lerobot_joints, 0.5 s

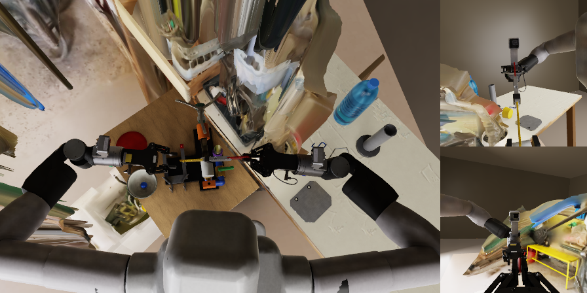R joints 57 80 -83 -118 82 -33 51, 291 -63 345, 2 97 24, 100 -4 6, 4. L joints -68 83 97 -105 -77 -30 -67, 301 140 260, -4 -100 -3, -100 4 -6, 29. Camera 46 10 1223, 30 -1 -95, 3 -100 1
{"right_j1.pos": 56.8, "right_j2.pos": 80.4, "right_j3.pos": -83.2, "right_j4.pos": -118.2, "right_j5.pos": 81.8, "right_j6.pos": -32.7, "right_j7.pos": 50.9, "right_grip.pos": 5, "left_j1.pos": -68.3, "left_j2.pos": 83.0, "left_j3.pos": 96.8, "left_j4.pos": -105.1, "left_j5.pos": -76.7, "left_j6.pos": -29.7, "left_j7.pos": -67.2, "left_grip.pos": 41}

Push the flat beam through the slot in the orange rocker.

{"right_j1.pos": 55.5, "right_j2.pos": 77.7, "right_j3.pos": -83.8, "right_j4.pos": -116.7, "right_j5.pos": 81.3, "right_j6.pos": -34.7, "right_j7.pos": 51.0, "right_grip.pos": 0, "left_j1.pos": -68.3, "left_j2.pos": 83.0, "left_j3.pos": 96.8, "left_j4.pos": -105.1, "left_j5.pos": -76.7, "left_j6.pos": -29.7, "left_j7.pos": -67.2, "left_grip.pos": 43}
